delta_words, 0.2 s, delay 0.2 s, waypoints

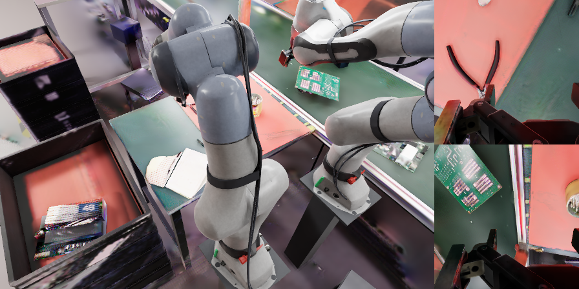R 304 631 967, 9 90 44, -84 30 -45, 88. L -112 801 926, -2 100 4, -50 3 -87, 88. Camera 940, 0 76 65, 100 0 0

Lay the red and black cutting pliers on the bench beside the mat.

R right 5 down 46 away 30 tipaway 1 cw 5 tipright 9 L right 4 down 39 away 54 tipnear 1 ccw 2
